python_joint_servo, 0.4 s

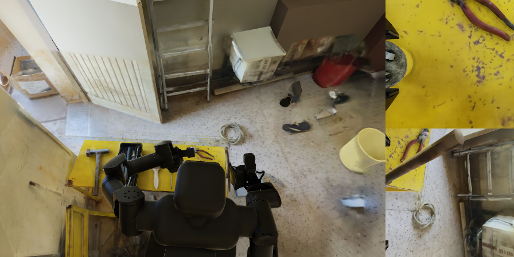R joints 28 -10 -11 -162 -19 81 1, 352 -227 242, 79 13 -60, 16 -99 0, 105. L joints -43 40 -76 -106 14 62 -42, 386 102 47, 1 -29 -96, -99 -13 3, 65. Camera -122 15 1332, 53 2 -85, 6 -100 1
right.servo_j([0.485, -0.168, -0.187, -2.820, -0.340, 1.414, 0.011])
right.gripper.move(0.105)
left.servo_j([-0.758, 0.695, -1.319, -1.858, 0.245, 1.077, -0.738])
left.gripper.move(0.065)

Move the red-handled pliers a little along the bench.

left.servo_j([-0.762, 0.702, -1.315, -1.877, 0.247, 1.090, -0.743])
left.gripper.move(0.070)
